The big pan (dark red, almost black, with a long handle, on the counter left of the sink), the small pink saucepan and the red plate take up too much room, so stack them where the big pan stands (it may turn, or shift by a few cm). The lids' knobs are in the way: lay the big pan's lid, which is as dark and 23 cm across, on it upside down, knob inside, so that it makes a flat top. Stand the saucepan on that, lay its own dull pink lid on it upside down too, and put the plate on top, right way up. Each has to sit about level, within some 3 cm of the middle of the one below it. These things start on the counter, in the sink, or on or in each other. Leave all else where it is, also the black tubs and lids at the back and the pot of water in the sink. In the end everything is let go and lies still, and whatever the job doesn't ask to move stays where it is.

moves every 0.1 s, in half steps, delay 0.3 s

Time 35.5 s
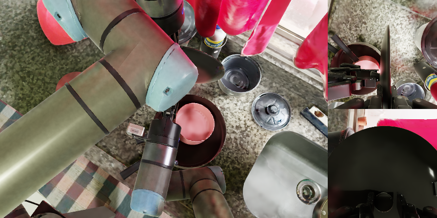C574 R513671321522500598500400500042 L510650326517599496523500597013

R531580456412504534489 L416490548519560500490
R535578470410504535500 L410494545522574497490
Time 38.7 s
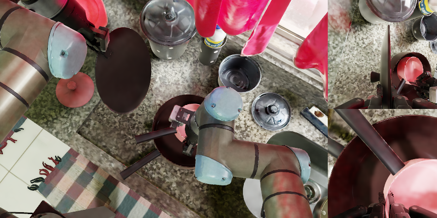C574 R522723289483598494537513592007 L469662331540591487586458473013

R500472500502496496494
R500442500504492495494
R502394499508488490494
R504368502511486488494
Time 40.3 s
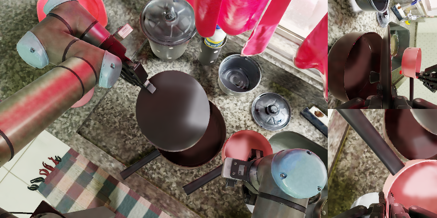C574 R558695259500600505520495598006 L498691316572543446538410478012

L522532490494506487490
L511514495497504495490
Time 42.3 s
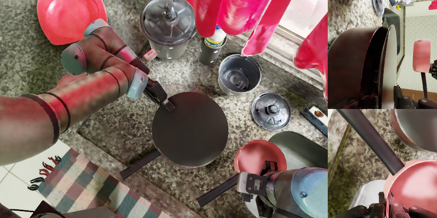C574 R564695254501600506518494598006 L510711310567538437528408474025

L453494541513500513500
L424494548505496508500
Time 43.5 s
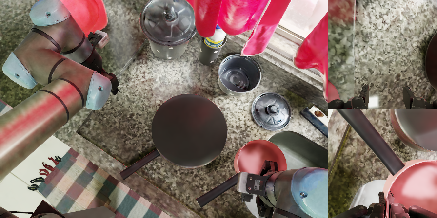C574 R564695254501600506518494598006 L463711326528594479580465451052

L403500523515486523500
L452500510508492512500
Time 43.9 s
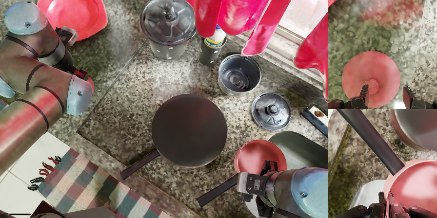C574 R564695254501600506518494598006 L434711334504600497591495459052

hold
hold
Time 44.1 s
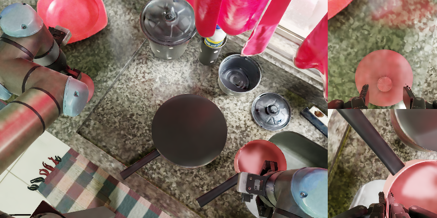C574 R564695254501600506518494598006 L429711335500600500592500461052

hold
R475504516 L499524498
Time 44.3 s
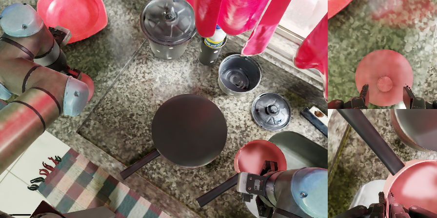C574 R564695254501600506518494598006 L429711334500600500592500461052

R452508532500496500495 L499548498
R411514558500492500495 L499568498
R393516570500490500495 L500566500
R375510582500492500495 L499552498
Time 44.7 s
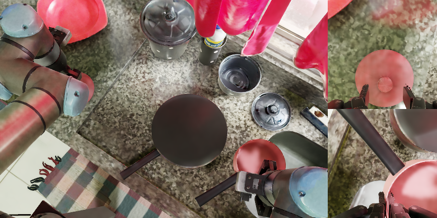C574 R562696256501600506518494598006 L429713335500600500592500461052

R375506582500492500495 L499538498
R376500581500494500495 L499518498500500500460
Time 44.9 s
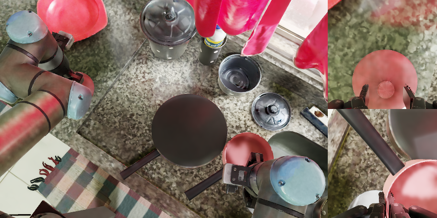C574 R554697261501600506515494599006 L429719335500600500592500461052

R380502579500494500495 L499508498500500500460
R415528556 L499500498500500500460
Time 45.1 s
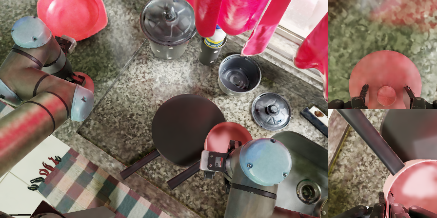C574 R543697268501600506513494599006 L429723335500600500592500461052

R448556534 L499500498500500500466
R485564510 L499500498500500500474
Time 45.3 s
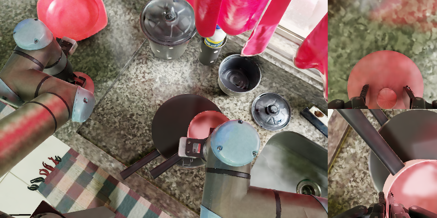C574 R532697276501600506511493599006 L429725335500600500592500461043

R492550503 L499500498500500500474
R499528498 L499500498500500500474
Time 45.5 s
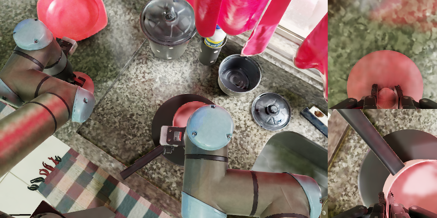C574 R524700281501600507510493599006 L429725335500600500592500461026

R499514498
R499504498
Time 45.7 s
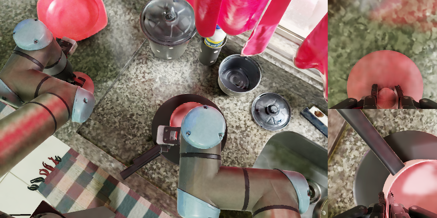C574 R522705282501600507510493599006 L429725335500600500592500461026

hold
hold
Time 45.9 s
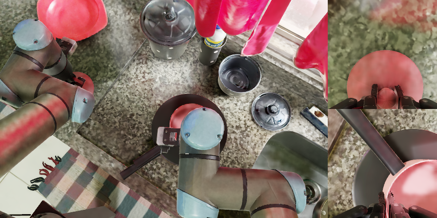C574 R522707282501600507510493599006 L429725334500600500592500461026

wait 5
R502500499498498501527 L504470499
R500500500498498501527 L506440498501500497490
R502470499500500500527 L552414488504486473490
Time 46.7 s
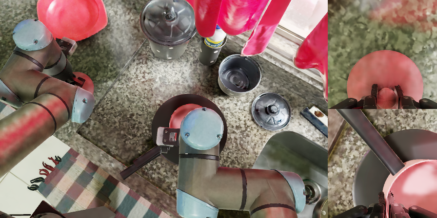C574 R522707282501600506510494599006 L429725334500600500592500461026

R501440497500502500513 L596416475506474448490
R509406485516520513509 L635426462508462428490
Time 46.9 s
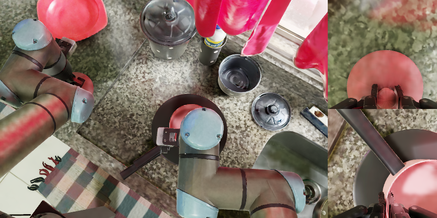C574 R522708282501600506509494599006 L429724334500600499592500461026

R514396474528538527508 L640434458506462425490
R523400473542558542508 L642434457506464425490
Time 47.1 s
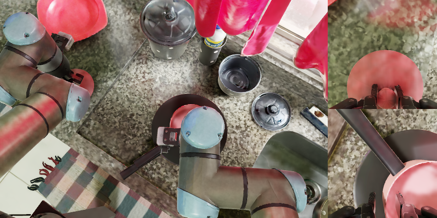C574 R522705282501600506509494599032 L434715333509600501593492465026

R520410482542562546500 L640426458504468426490
R514410500543564551500 L634414460503474431490
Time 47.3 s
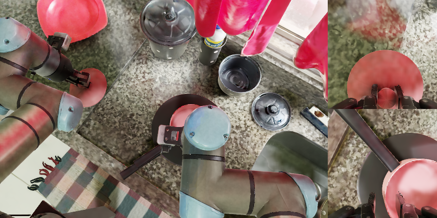C574 R523697280497599511516490598037 L446708329531595506593471476026

R508400516542562554500 L631408462499478433490
R501390535542560556500 L626402463499484436490
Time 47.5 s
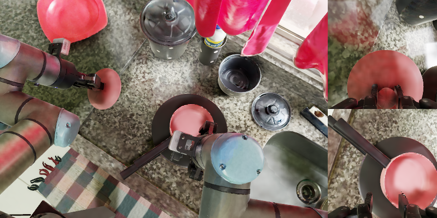C574 R525688278487596525536481592041 L459702326552585512585450486026

R499386542540560557500 L623404462499486436490
R496384548537556557500 L623402462499490436490
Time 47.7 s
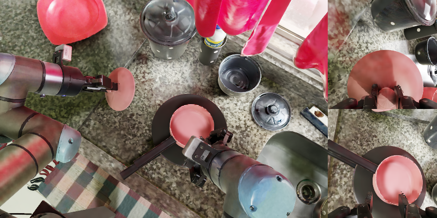C574 R526680278479589541556477579041 L471694322568571518573432492026

R495384551537554557500 L623402462498490435490
R495406544530542545500 L620404464498492435490
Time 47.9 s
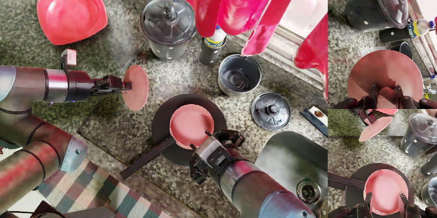C574 R526670282473578557574479564041 L482685319580556522558419495026

R496428534523532535500 L616408465497492437490
R497466517511516517500 L592428473498494449490
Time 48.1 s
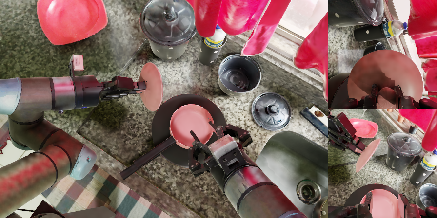C574 R525659286472565571587487547041 L493676316589539525541409497026

R500484507504506507500 L571444477496496462490
L535472491500498481490
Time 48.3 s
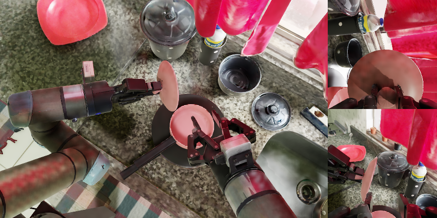C574 R525650290473554580594496534041 L504668312594520527521402499026

L517486496500500493490
hold
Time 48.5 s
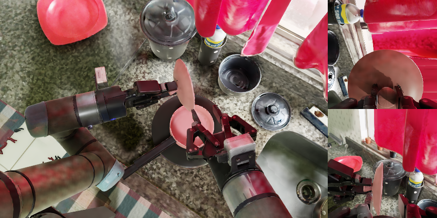C574 R525647292475549583596500529041 L512661310596505529506400500026

hold
hold
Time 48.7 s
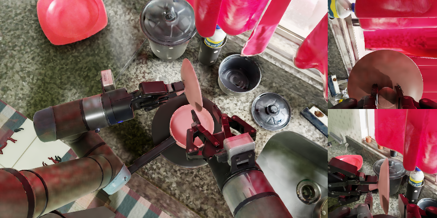C574 R525648291474550583596500529041 L515659309596500529500400500026

hold
hold
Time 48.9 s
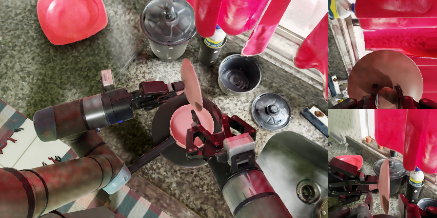C574 R525648292474550583596500529041 L515659309596500529500400500026

hold
hold
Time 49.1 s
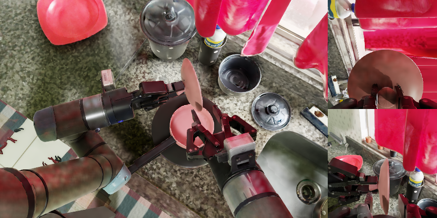C574 R525647292474550583596500530041 L515659309596500529500400500026

R494514523500500500492
R486528545500500500492
R481538558500500500493
R483538554
R490524533500500500468
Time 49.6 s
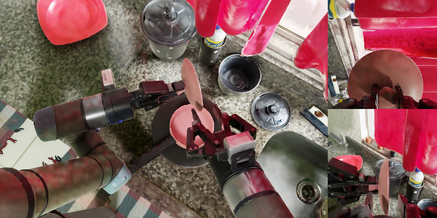C574 R524648294474550583596500530036 L515659309596500529500400500026

R495512515500500500468
R499502498500500500470
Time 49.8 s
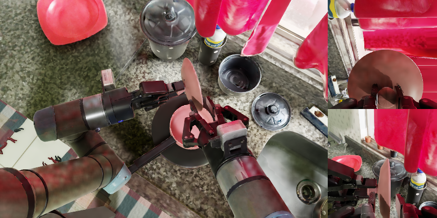C574 R523652299474550583596500530033 L515658309596500529500400500026

R499502498500500500485
R499502498500500500485
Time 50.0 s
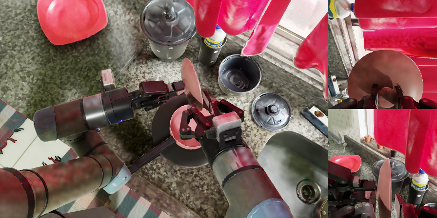C574 R522654302474550583595500530023 L515658309596500529500400500026

R500502500498502501485
hold
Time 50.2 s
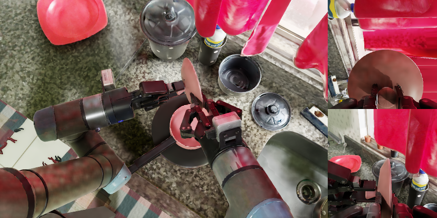C574 R522654302474550583596500530015 L515658309596500529500400500026

hold
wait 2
L500500500500500500522
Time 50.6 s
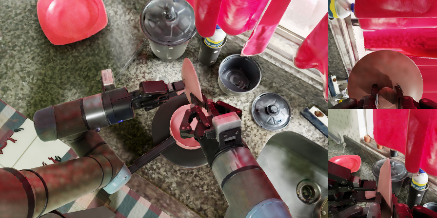C574 R522654302475550583596500529015 L515659309596500529500400500026

L499500498500500500522
L467500490500500500522
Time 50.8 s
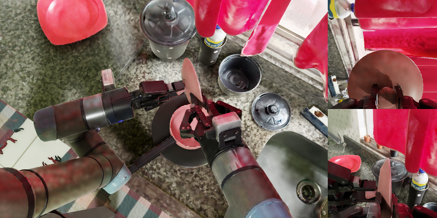C574 R522654302475550583596500529015 L515659309596500529500400500026

R498500501500498500486 L436502482500500500514
R500520493507494481486 L392518511497496509483
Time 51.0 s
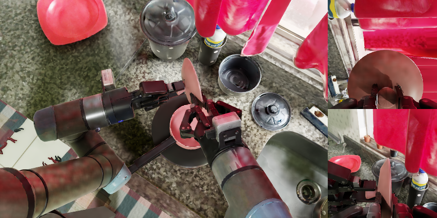C574 R522654302475550583596500529015 L515658309596500529500400500030

R501538487512488461486 L374534542494494516482
R505564478522482435490 L365548582492490524482
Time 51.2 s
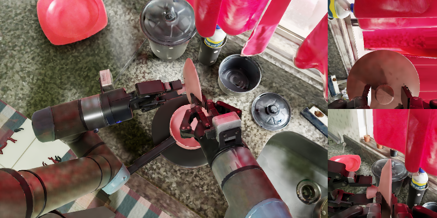C574 R522654302475550583596500529014 L512658308596500529500400500047

R505574475524476424490 L371554592490490525495
R505584471526474416490 L378554602492490524500
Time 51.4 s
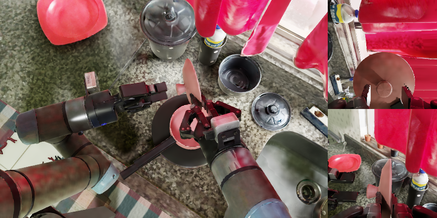C574 R522656301476550583595494531014 L503660309595503530503400501041

R505582471523474415490 L376556598491492523500
R502580470523474415490 L376558598493494522500
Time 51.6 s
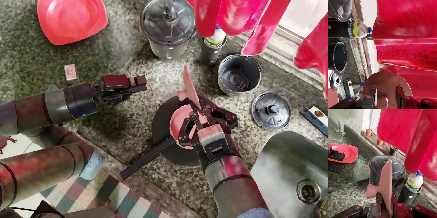C574 R523661299481548585589472535014 L490664316594511533510401504030

R505580471523474415490 L374560597492494520500
R503580472523474415490 L375562594494494516500
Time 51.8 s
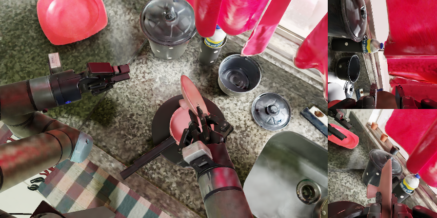C574 R523669297487546588575447539014 L479669325592519535517402507030

R503578472522476416490 L373564591493494514500
R501564476517480431490 L373568588494496513500
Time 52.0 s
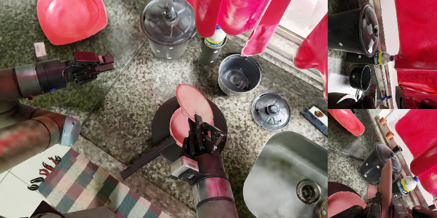C574 R523674295490543590561431540014 L471673332590524536522403509030

R501552480513484446490 L373568588493498512500
R501526490506492472490 L375572587495498511500
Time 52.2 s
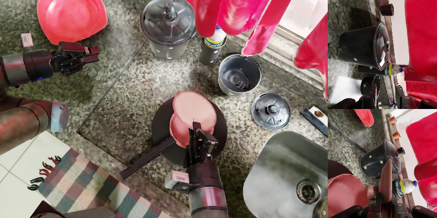C574 R524683292494537593530412537014 L457679343587531538528405512030

R502512496503496486490 L375572587494498509500
L378576587494498509500
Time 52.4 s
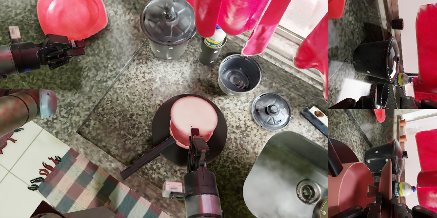C574 R524689289496533594508406533014 L445685351586535538532406514030

L378578587494500509500
L380580586497500509500
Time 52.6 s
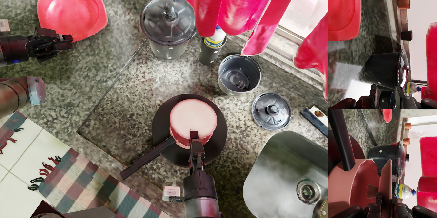C574 R524691289496532595499405532014 L434692359584538538535408515030

L380580583497500509500
L385578583496500508500
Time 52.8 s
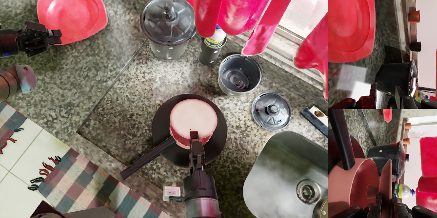C574 R524691289496531595498405531014 L423698367583541538538409517030

L385578580494500509500
L409564565496500508500
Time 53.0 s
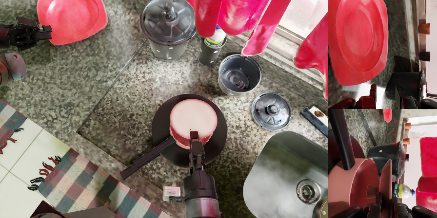C574 R524691289496531595498405531014 L412705374582544537540410518030

L428552550496500505500
L465528523
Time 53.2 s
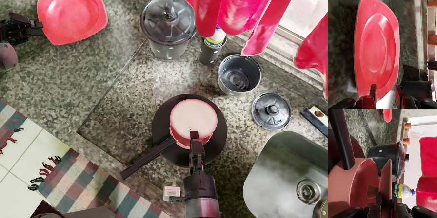C574 R524691289496531595498405531014 L402712382580547537543412519030

L482516509
L501504497
